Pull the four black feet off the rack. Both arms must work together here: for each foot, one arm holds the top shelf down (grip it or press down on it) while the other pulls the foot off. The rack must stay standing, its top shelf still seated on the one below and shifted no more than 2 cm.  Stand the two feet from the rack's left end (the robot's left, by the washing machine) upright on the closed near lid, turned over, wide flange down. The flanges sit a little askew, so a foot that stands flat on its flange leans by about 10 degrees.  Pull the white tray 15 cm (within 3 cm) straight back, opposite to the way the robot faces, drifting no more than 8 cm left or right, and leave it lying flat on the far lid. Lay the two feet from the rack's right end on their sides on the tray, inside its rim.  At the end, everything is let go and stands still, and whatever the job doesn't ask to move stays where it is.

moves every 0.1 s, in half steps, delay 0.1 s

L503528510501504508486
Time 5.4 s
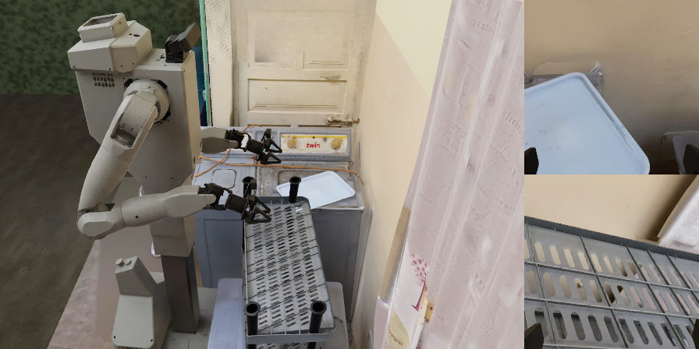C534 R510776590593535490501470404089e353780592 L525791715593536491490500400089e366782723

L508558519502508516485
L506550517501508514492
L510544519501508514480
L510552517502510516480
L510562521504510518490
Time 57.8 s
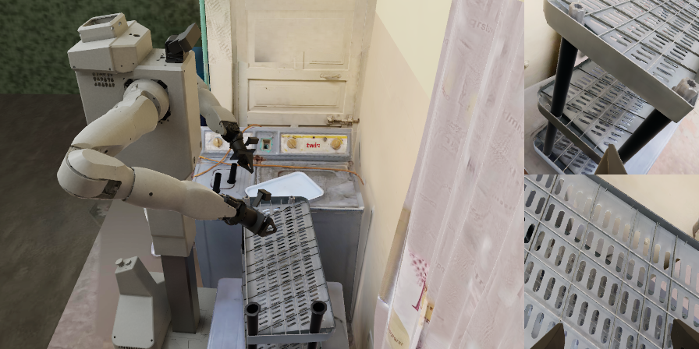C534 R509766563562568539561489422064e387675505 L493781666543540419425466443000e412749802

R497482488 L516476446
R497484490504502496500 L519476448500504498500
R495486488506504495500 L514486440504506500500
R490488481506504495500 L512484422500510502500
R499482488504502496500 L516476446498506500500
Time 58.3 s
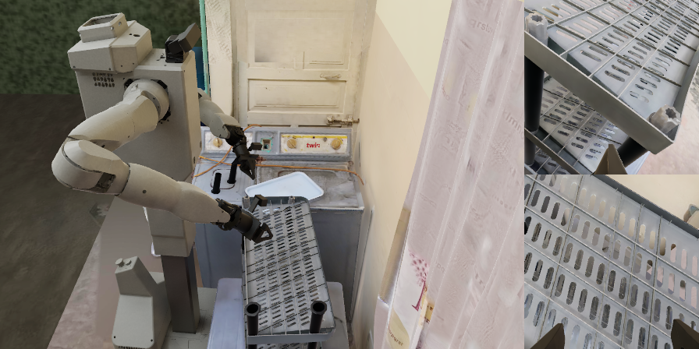C534 R506766555564568536557489419064e385670506 L495779651537542417423464448000e418763789

R499484490504502496500 L515480448500506500500e528540445
R495486488506502497500 L512490440504508502500e538540438
R492486481506504497500 L510488421502512504500
R499484488 L510480443500508500500
R501484492504502496500 L517480448500506498500
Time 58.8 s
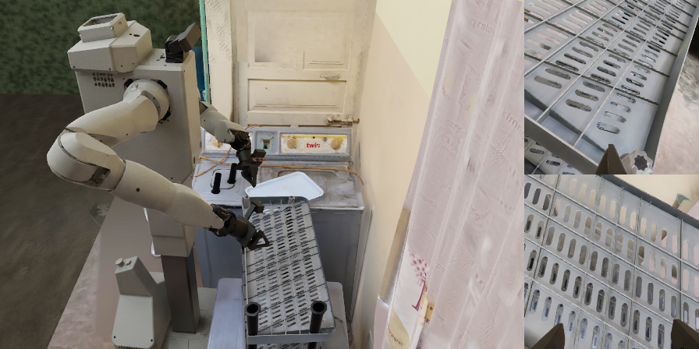C534 R503766547565568533554489416064e382665507 L496776636528545415420462453000e428773775

R499488490506502495500 L512492438504508502500e563512453
R494490483506504497500 L510496423504512504500e578510442
R499486492 L514482444500508500500
R501486494504500496500e500482504 L523478447502506496500
R499488490506502495500 L512494438504510500500e568498455
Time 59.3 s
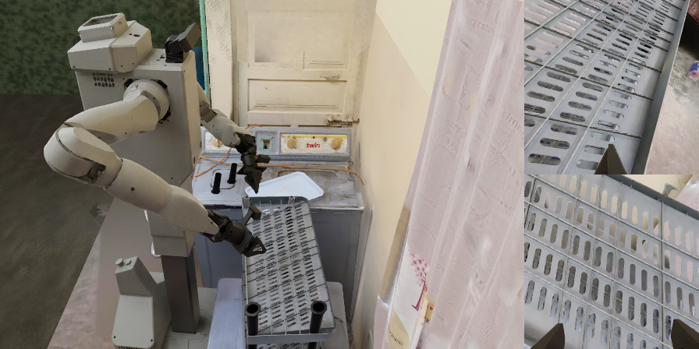C534 R501767540566568531550489414064e381661508 L498774622521547414417462459000e441777763

R492496479504504498500 L506500421506512501500e581492445
R493496491 L514484444502508498500
R497492494506502497500 L525480447501506494500
R497492490508502497500 L514492438502508496500e568484455
R494492481506504497500 L506506423506512497500e577478448
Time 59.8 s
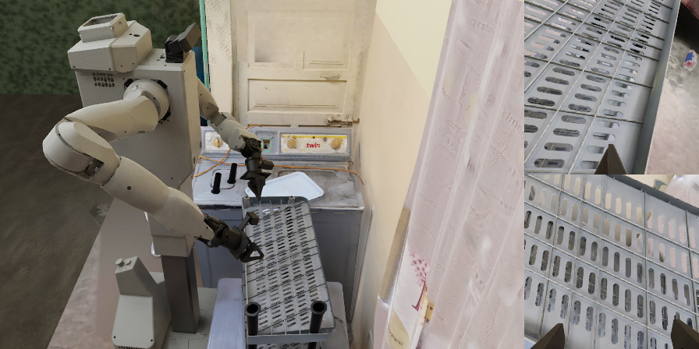C534 R499767533568568528547490412064e380658509 L500774609514550415414463464000e454776752

R499492490504502496500 L508492443502508498500
R501490494506502495500 L524478445501506492500
R499492490506504495500 L515492436503508494500e565472453
R496494482506504495500 L508510425506510495500e573464446
R501490492506502495500 L508496443502508496500
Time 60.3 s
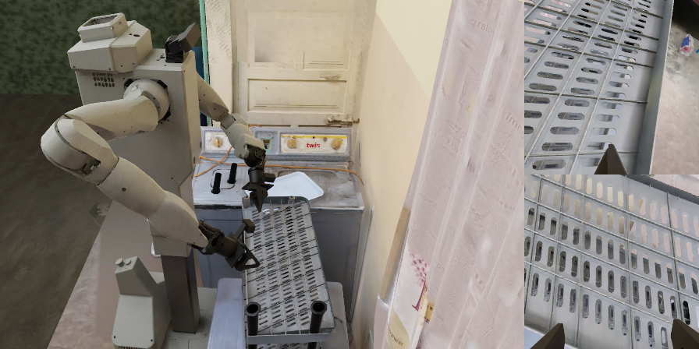C534 R496768526569568526543491410064e379656510 L500777594507554416411465470000e467772741

R503490492506502495500 L522482443499506490500
R501492488506504495500 L513494436501508492500
R496494482506504495500 L510514425505508491500e558462438
R501490492506502495500 L500500442501508494500e554460458
R503490494506502495500 L510494443501508490500e554458456
